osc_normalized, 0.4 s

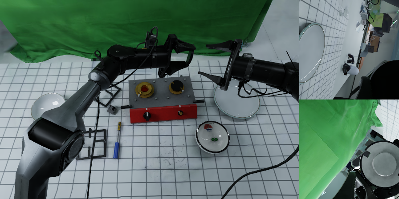R 475 -149 229, 46 85 -26, -77 24 -59, 74. L 501 -93 221, 28 -93 -23, 21 -18 96, 58. Camera 89 18 676, 49 1 -87, 1 -100 0

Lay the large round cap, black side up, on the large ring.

[-0.060, -0.036, 0.003, -0.098, -0.055, 0.003, -0.51, -0.028, 0.004, -0.051, 0.087, -0.033, -0.024, 0.65]
